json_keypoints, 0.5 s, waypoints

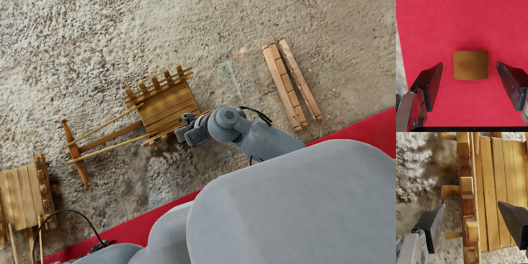R 331 43 126, 28 37 -89, 93 13 34, 61. L -12 409 24, 0 -38 -93, -100 1 -1, 60. Camera 108 58 1191, 18 -6 -98, -31 -95 0
{"right": {"points": [298.1, -0.7, 232.3, 293.7, 37.9, 111.8, 369.0, 48.5, 139.7]}, "left": {"points": [-12.5, 453.6, 135.0, -52.6, 409.1, 23.6, 27.6, 408.1, 24.0]}}

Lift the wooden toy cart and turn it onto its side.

{"right": {"points": [309.5, 16.2, 188.5, 305.7, 55.4, 68.3, 380.8, 64.5, 95.8]}, "left": {"points": [-0.5, 451.9, 200.9, -41.4, 407.5, 89.5, 40.1, 406.5, 89.8]}}
